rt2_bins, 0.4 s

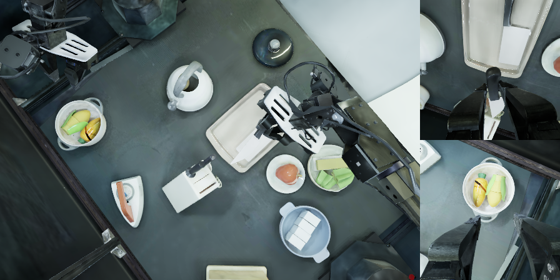R 263 -328 173, 51 27 -82, 46 -89 -1, 39. L -13 11 141, 25 -28 -93, -20 92 -33, 12. Camera 148 21 766, -8 -10 -99, -78 62 0

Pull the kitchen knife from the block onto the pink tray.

0 127 128 127 128 129 128 89 100 99 73 184 115 102 255
